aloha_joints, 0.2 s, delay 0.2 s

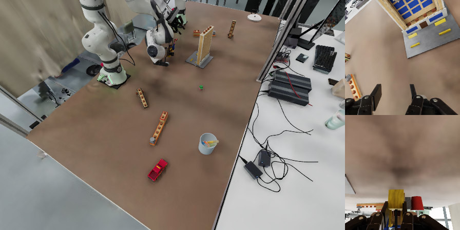R joints 5 10 33 -154 104 136 17, 244 -142 88, -17 80 -57, -98 -22 -2, 26. L joints -38 12 -43 -131 56 112 -93, 242 101 164, 63 27 -73, -21 -84 -50, 50. Camera 850 -1135 850, -29 50 -82, 87 49 -1
[-0.670, 0.213, -0.742, -2.295, 0.973, 1.952, -1.615, 0.57, 0.092, 0.176, 0.576, -2.689, 1.807, 2.366, 0.304, 0.30]

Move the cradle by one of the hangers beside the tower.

[-0.614, 0.163, -0.687, -2.342, 0.907, 1.916, -1.753, 0.57, 0.132, 0.279, 0.580, -2.550, 1.885, 2.470, 0.347, 0.00]
